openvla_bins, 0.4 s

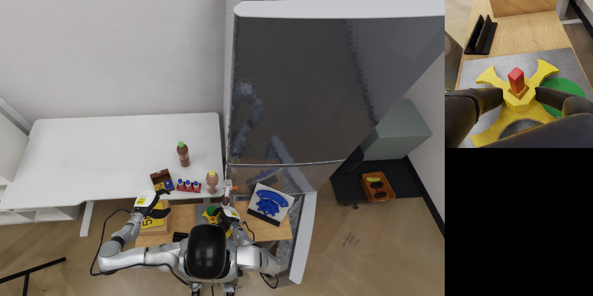R -48 390 1307, -78 35 52, 3 -81 59, 34, tips -19 98 189, -19 145 197, -18 100 111, -38 101 108, -57 105 101. L -262 258 1166, 68 15 72, -8 -96 28, 62, tips 10 84 196, 11 162 200, 12 102 112, 31 108 109, 50 113 101. Camera 1278, 2 -53 -85

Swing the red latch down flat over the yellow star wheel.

128 128 127 129 127 128 129 128 126 129 128 132 129 128 128 128 128 128 128 128 128 128 120 116 142 141 105 177 174 128 128 128 128 128 128 128 128 128 128 128 128 128 128 128
